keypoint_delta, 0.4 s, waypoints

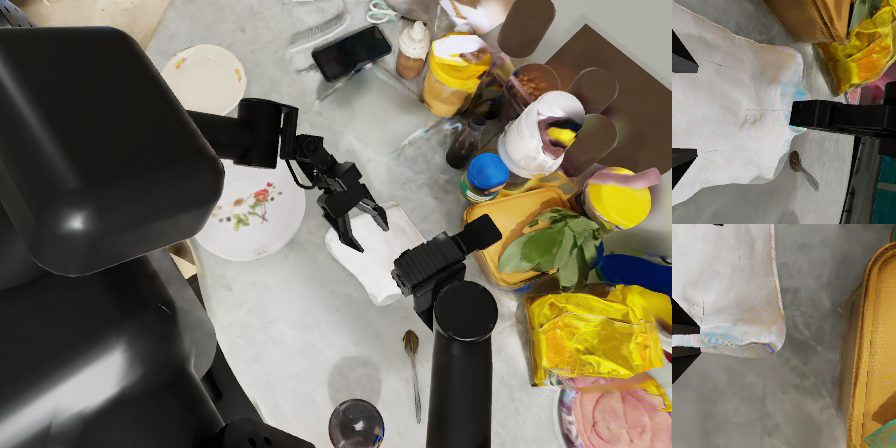R 142 909 167, 6 100 6, 51 2 -86, 9. L 67 956 261, 59 45 -67, -75 0 -66, 57. Camera 978, 0 96 29, 100 0 0

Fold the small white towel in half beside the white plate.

R465478480512499497503499513 L473501475501503504495503497
